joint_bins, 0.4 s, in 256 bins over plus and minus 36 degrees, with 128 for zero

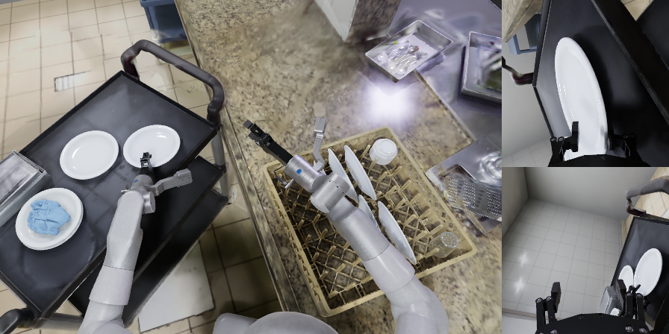R joints 58 15 -54 -82 131 11 -12, 575 161 350, 52 85 5, 25 -10 -96, 70. L joints -11 42 1 -89 50 20 -43, 555 515 90, 78 31 -54, -50 -20 -84, 33. Camera 92 61 1041, 48 10 -87, 21 -98 0

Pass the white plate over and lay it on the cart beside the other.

128 128 128 128 128 128 128 255 148 134 115 100 125 138 119 122
